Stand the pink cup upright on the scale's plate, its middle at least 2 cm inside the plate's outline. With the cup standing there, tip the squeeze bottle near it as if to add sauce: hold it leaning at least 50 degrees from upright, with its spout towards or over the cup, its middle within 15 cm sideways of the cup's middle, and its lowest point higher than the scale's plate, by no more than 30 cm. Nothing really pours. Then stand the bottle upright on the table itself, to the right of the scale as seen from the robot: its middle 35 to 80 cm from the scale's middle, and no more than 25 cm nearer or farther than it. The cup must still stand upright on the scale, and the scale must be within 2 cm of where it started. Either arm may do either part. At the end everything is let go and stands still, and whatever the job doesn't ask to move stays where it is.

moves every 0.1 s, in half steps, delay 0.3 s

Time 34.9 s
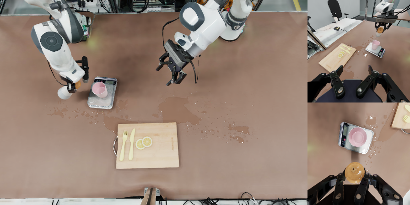C570 R394714353485599499519502402052e369591452 L508696353437568462449500586085e609595445

R386478500502538416490
R372476497498548422490
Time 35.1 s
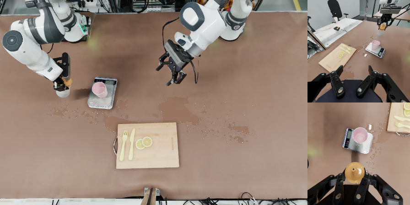C570 R386712355509600503516501401052e364590457 L508696353437568462449500586085e609595445

R360478494495556428490
R346488487490562443490
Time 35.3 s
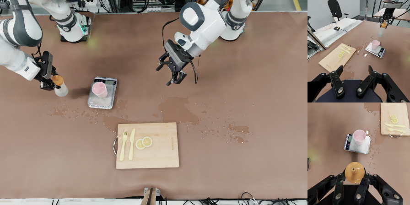C570 R377711356531595503509500400052e360589459 L508696353437568462449500586085e609595445

R335502483491564456490
R339526482494558472490
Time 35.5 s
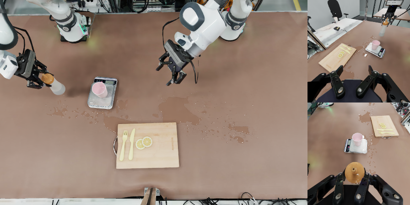C570 R369710357545589500500500400052e358589459 L508696353437568462449500586085e609595445

R345546481496552482490
R382572476499538492490
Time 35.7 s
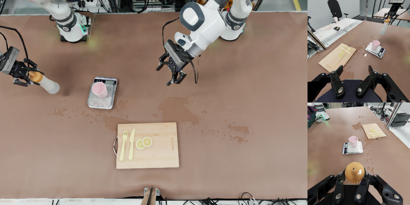C570 R354707358560579486480498402052e354590460 L508696353437568462449500586085e609595445

R412590473500526496490
R445592470502514499490
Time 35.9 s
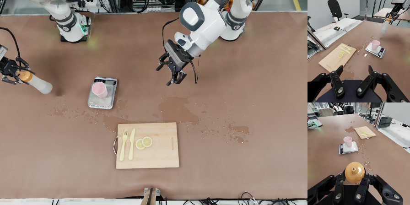C570 R342708359563574475465498406052e352590459 L508696353437568462449500586085e609595445

R463588466503508501490
R471572465
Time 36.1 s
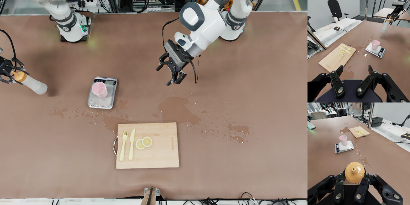C570 R333712360562572468456499410052e351591455 L508696353437568462449500586085e609595445

R475556463
R475540463
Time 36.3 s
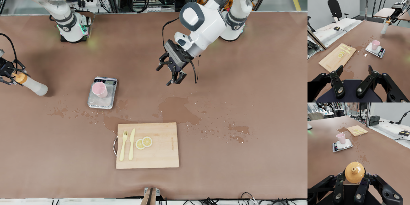C570 R331719361562571467453500412052e351592450 L508696353437568462449500586085e609595445

R476530465
R477520467496504502490
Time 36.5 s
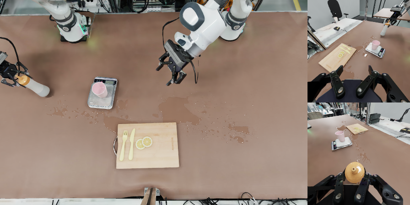C570 R331723361562572467453501412052e351593445 L508696353437568462449500586085e609595445

R477514467496504502490
R477510468496504502490
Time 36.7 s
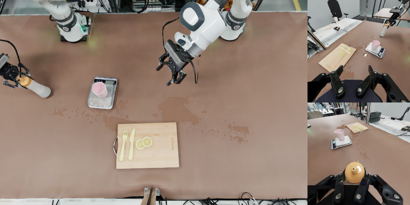C570 R331726360561572468453501412052e351594442 L508696353437568462449500586085e609595445

R477508467496504502490
R477508468496504500490
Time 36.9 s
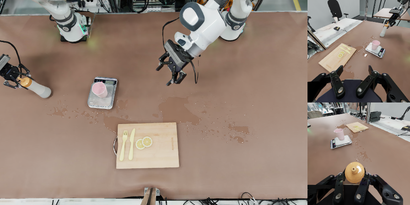C570 R331727360561572468453501412052e351595441 L508696353437568462449500586085e609595445

R477510468496504500490
R480512474
R486512484
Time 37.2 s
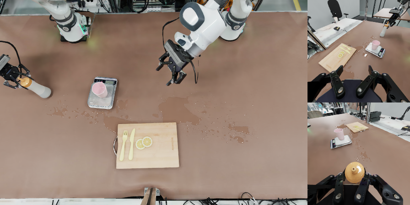C570 R330727360561572468453501412052e351595440 L508696353437568462449500586085e609595445

R496508491
R498504495
